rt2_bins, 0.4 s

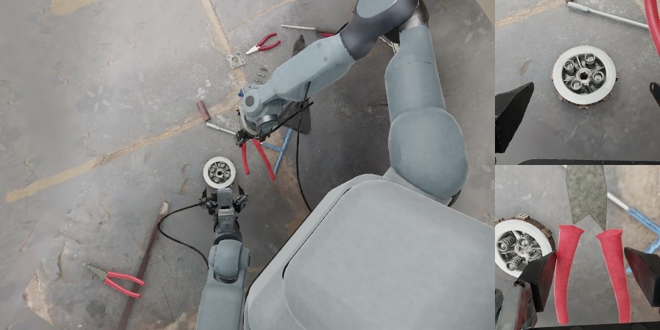R 333 -173 124, -1 14 -99, -54 -83 -11, 63. L 306 -9 150, 54 -45 -71, -70 -71 -8, 98. Camera 156 46 1332, 11 -13 -98, -76 -65 0

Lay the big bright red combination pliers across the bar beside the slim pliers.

0 136 159 131 130 127 73 199 125 101 131 126 127 109 7
